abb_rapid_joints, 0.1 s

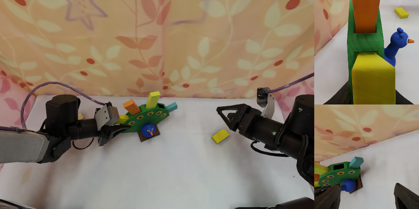R joints 12 46 22 -10 -21 39, 260 -195 176, 70 51 -51, 4 -73 -68, 58. L joints -15 95 22 35 48 31, 275 105 83, 31 -86 -41, -94 -34 0, 27. Camera 53 3 574, 52 -1 -86, -1 -100 0
T_ROB_R: MoveAbsJ [11.8,45.7,22.4,-9.6,-21.0,38.7], vmax, fine, tool0;
T_ROB_R: g_MoveTo 57.6;
T_ROB_L: MoveAbsJ [-15.3,95.3,22.2,35.1,48.4,30.6], vmax, fine, tool0;
T_ROB_L: g_MoveTo 27.2;

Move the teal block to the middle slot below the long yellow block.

T_ROB_R: MoveAbsJ [26.8,48.6,13.3,16.1,-2.8,59.9], vmax, fine, tool0;
T_ROB_R: g_MoveTo 58.3;
T_ROB_L: MoveAbsJ [-15.1,95.5,22.8,34.0,48.0,30.8], vmax, fine, tool0;
T_ROB_L: g_MoveTo 0.0;
